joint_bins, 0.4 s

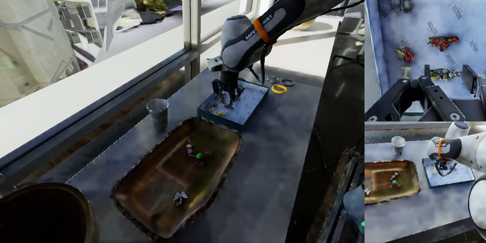R joints -4 18 -3 -121 0 140 -104, 572 -68 58, 0 0 -100, -99 -12 0, 48. Camera 203 568 574, 54 -53 -66, -72 -69 -4

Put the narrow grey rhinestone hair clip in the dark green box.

128 136 128 128 128 135 128 21
